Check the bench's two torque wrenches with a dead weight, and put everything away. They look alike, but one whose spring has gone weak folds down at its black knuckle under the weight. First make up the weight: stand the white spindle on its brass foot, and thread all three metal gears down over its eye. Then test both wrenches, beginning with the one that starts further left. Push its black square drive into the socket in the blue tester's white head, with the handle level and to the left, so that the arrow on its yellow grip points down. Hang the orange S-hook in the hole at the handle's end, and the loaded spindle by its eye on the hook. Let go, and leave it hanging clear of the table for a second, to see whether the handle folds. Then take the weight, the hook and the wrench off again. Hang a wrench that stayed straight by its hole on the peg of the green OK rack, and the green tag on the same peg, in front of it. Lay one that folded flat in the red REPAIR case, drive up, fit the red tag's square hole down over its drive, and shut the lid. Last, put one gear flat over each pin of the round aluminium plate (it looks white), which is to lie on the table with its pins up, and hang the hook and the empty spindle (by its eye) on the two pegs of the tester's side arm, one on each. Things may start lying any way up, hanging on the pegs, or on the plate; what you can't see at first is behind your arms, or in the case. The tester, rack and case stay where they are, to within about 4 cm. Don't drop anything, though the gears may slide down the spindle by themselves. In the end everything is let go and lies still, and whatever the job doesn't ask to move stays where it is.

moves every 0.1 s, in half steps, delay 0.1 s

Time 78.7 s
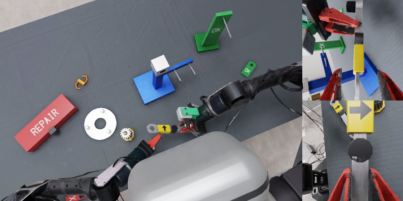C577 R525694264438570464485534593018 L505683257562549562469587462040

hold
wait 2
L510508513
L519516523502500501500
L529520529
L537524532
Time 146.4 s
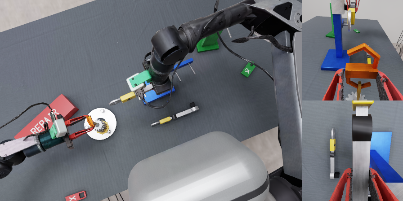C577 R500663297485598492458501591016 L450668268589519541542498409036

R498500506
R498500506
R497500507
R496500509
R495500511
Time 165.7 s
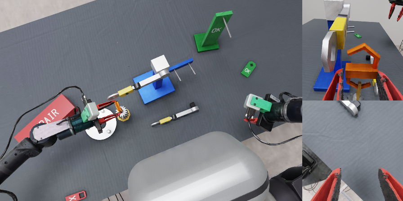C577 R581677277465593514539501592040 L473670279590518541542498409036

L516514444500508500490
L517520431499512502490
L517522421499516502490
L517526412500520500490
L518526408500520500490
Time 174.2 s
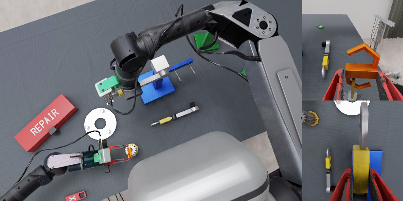C577 R479661293486599494458500591015 L481687244597518516517497402036

R500494494
R501494492
R503496493
R504496491
R504496491
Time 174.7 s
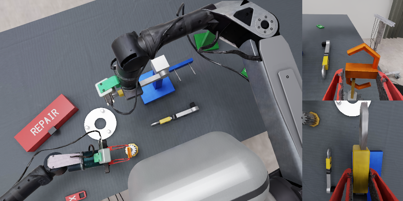C577 R479661292485599494457499590015 L481687244597518516517497402036

R504496491
R503496493
R503496493
R504496491
R503496493
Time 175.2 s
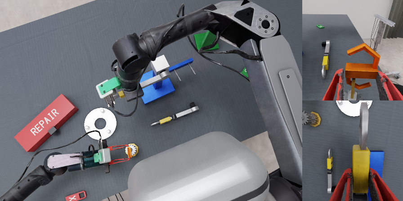C577 R480661291485599493457500590015 L481687244597518516517497402036

R503496493
R503496493
R504496491499502502490
R504496491
R503496493
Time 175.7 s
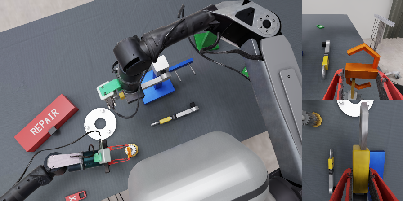C577 R481661290484599494458499591015 L481687244597518516517497402036

R503498493
R503498493
R504498491
R504496491
R504496491
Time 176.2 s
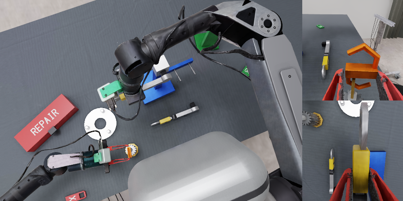C577 R481661289484599494458499591015 L481687244597518516517497402036

R502496494
R504496495
R504496495
R506496496
R506496496
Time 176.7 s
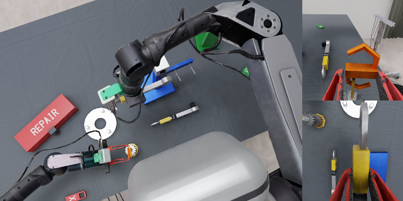C577 R481661287484598493458500591015 L481687244597518516517497402036

R505494498
R504494500
R504494500
R505494498
R505494498
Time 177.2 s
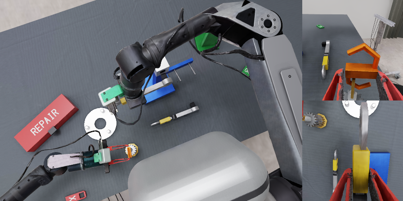C577 R482662285484598493458500591016 L481687244597518516517497402036

R504494500
R504494500
R504492500
R503492503
R502492505
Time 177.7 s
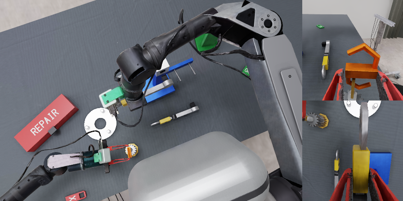C577 R482662284484598492457500590016 L481687244597518516517497402036

R502494505
R503494503
R503494503
R501496503
hold
hold
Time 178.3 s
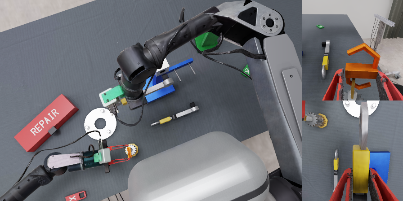C577 R482661285484598493458500591016 L481687244597518516517497402036

hold
R515500491484496507490
R528500483469494513490
R548500487458496519490
R557500488451498525490
R563500489449500531490
R565502490448502533490
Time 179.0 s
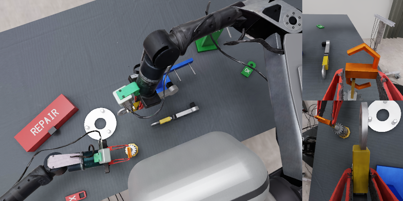C577 R490659279470588462449519584016 L481687244597518516517497402036

R566506492448506533490
R562508495448510533490
R561514505448514533490
R557518513446518532490
R555524518448524533490
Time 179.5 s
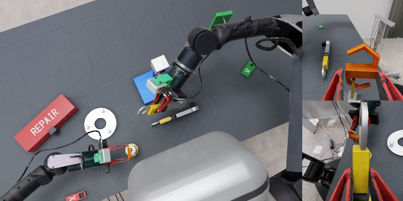C577 R504658276445546430439535571015 L481687244597518516517497402036

R556528521448526533490
R565532526452530532490
R570536531455534531490
R583534551470536527490
R591532567485536522490
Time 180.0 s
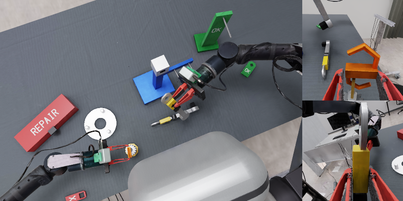C577 R518662283422500438443538573015 L481687244597518516517497402036

R595526580500534517490
R593524583505532513490
R588522586506532511490
R586524587506534511490
R584528586507534509490
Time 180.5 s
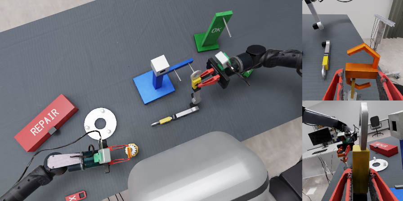C577 R537666302409491459458526587015 L481687244597518516517497402036

R584530586507534509490
R582530585507536509490
R580530584505536509490
R578528579506536507490
R572528577508536507490
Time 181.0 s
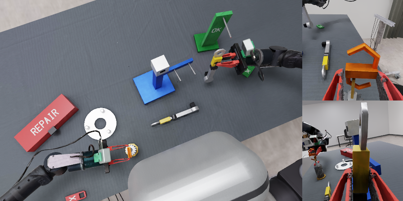C577 R558673327402485491489514598015 L481687244597518516517497402036

R561524562506528507490
R548520547504522506490
R523512522501512503490
R504506502
R498502495
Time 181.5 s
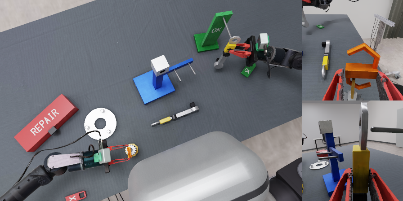C577 R569676338402483508506510599015 L481687244597518516517497402036

R497500497
R497500497
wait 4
R501498503
R500496506499500497490
R497498512
R497500518502502496490
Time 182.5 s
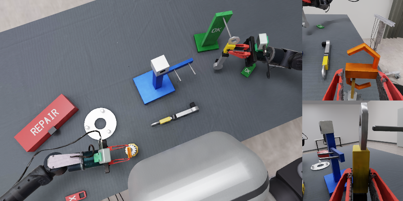C577 R568676338402483507506511599015 L481687244597518516517497402036

R496500520
R495502522
R496502526
R493502534
R492500536
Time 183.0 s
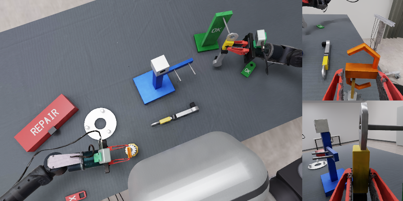C577 R568677342402484508506511599015 L481687244597518516517497402036

R492500536
R492500536
R491500533
R491500527
R493500523
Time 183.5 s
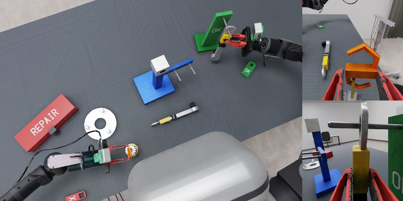C577 R567678350402484508506511599015 L481687244597518516517497402036

R494500519
R494498515
R496502509
R500506506
R500508504
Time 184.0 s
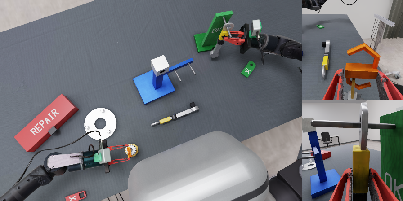C577 R566679353402483508506510599015 L481687244597518516517497402036

R499512502
R500510500
R502508501
R502506501
R504506502
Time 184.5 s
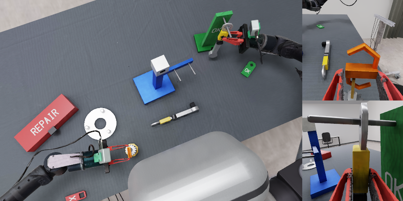C577 R565680353402483507505510599015 L481687244597518516517497402036

R503506503
R504504502
R504504502
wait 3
R500502500501500498525
R500500500500500500525
